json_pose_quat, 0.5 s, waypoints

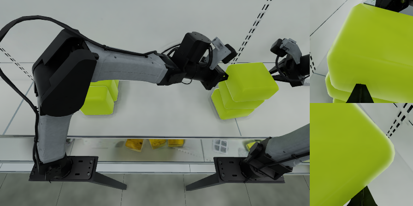R 273 -382 168, 31 50 -81, 83 -55 -2, 0. L 271 -237 168, 15 -91 -38, -95 -24 20, 0. Camera -83 -3 565, 53 1 -85, 1 -100 -1
{"right": {"position": [0.273, -0.382, 0.168], "rotation": [0.154, -0.840, -0.449, -0.265], "gripper": 0.000}, "left": {"position": [0.271, -0.237, 0.168], "rotation": [0.403, 0.687, -0.469, 0.382], "gripper": 0.000}}

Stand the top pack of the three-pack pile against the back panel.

{"right": {"position": [0.283, -0.312, 0.248], "rotation": [0.122, -0.751, -0.545, -0.352]}, "left": {"position": [0.271, -0.207, 0.248], "rotation": [0.327, 0.638, -0.557, 0.419]}}
